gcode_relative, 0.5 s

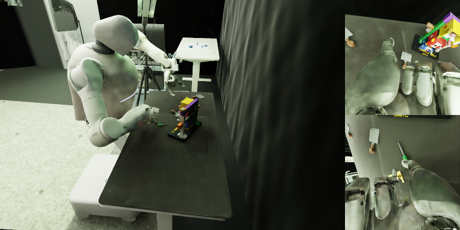R 280 50 46, 66 45 -61, 47 -87 -13, 26, tips -51 -77 195, -49 -110 194, -28 -79 96, -7 -84 89, 10 -90 78. L 423 267 177, 80 -46 -39, -59 -74 -32, 92, tips -56 43 197, -57 151 197, -25 77 97, -6 79 93, 13 85 83. Camera 473 -1095 816, -6 84 -53, 100 7 0

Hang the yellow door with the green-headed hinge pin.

T1 G91 G1 X1.7 Y-9.8 Z-4.9 A-1.2 B1.3 C-2.3 S28.8
T2 G91 G1 X0.0 Y0.0 Z0.0 A0.0 B0.0 C0.0 S94.7
